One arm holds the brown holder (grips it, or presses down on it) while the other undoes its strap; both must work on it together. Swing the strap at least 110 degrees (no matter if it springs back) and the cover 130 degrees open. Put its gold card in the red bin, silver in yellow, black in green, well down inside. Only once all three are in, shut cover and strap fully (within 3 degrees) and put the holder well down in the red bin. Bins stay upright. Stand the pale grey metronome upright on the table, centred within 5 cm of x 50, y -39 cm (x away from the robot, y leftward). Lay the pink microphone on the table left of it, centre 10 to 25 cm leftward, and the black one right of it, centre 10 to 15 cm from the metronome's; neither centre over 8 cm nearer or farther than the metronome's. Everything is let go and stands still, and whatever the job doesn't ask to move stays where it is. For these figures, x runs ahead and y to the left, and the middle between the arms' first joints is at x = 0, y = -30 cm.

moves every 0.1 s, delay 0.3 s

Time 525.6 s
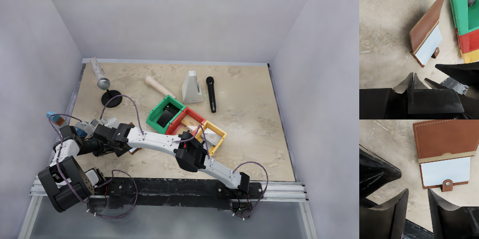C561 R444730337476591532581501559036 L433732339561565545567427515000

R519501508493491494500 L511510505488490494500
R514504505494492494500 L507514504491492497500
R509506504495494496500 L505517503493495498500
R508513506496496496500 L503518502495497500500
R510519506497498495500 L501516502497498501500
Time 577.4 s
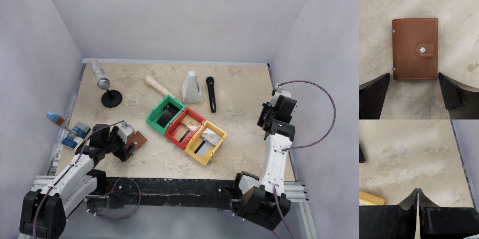C561 R597696358521568570595502469003 L444737342549573549570501429086

hold
hold
hold
L500500499500500500475
L500500499500500500475
L500500499500500500481
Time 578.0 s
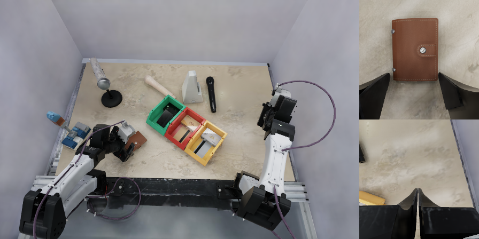C561 R597696358521568570595502469003 L444737342549573549570501429086

L500500500500500500483
L500500500500500500483
L500500499500500500483
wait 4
L500491500
L500482500
L500469500
L502457503
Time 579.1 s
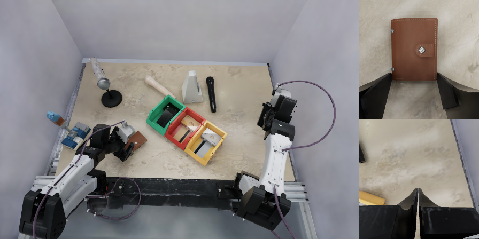C561 R597696358521568570595502469002 L444737342549573549570501429078

L505445506
L506441504
L506439502
L506439501
L512447500495498501490
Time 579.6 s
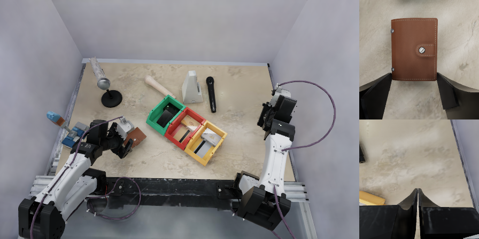C561 R597696358521568570595502469002 L445724343549572550569502428078

L519455501494498502490
L529473502492496504490
L534485505492494505490
L532490507494491505490
L533492511496489504490
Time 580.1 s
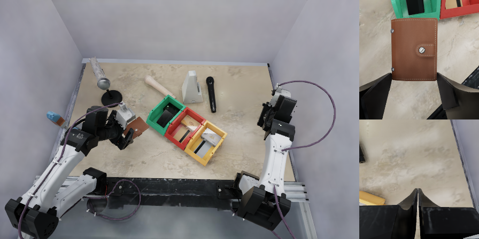C561 R597696358521568570595502469002 L453704344550572547567502426078

L535488515498488503490
L540488517498489503490
L543489519498490503490
L544489518498490503490
L544489517499490502490
